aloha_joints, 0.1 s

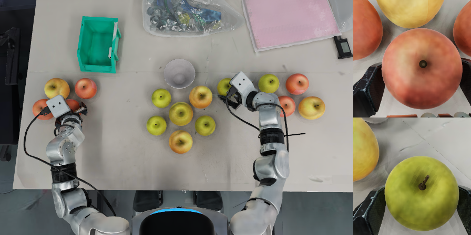R joints -53 -37 27 54 21 11 52, 406 -169 23, 51 56 -65, 73 -68 -1, 68. L joints -25 48 6 13 -68 52 34, 345 351 24, 61 32 -73, 47 -88 0, 70. Camera 150 -3 852, 19 1 -98, -2 -100 -1
[-0.439, 0.842, 0.102, 0.234, -1.179, 0.905, 0.587, 0.85, -0.922, -0.653, 0.471, 0.943, 0.361, 0.199, 0.899, 0.83]

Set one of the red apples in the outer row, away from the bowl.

[-0.438, 0.844, 0.102, 0.229, -1.173, 0.898, 0.587, 0.65, -0.931, -0.640, 0.482, 0.975, 0.352, 0.182, 0.905, 1.00]
